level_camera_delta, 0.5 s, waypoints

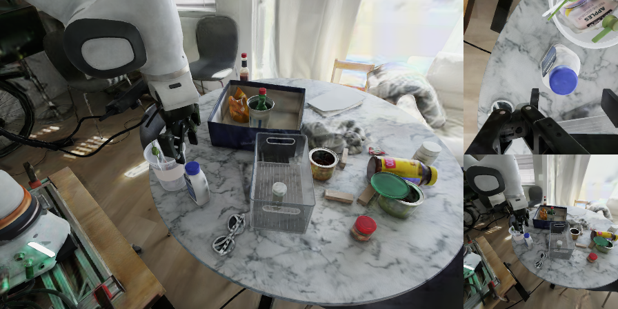R -129 385 422, 1 100 0, 33 0 94, 69. Camera 571, -3 69 73, 100 5 0

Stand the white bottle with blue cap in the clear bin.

R505549501500500500499
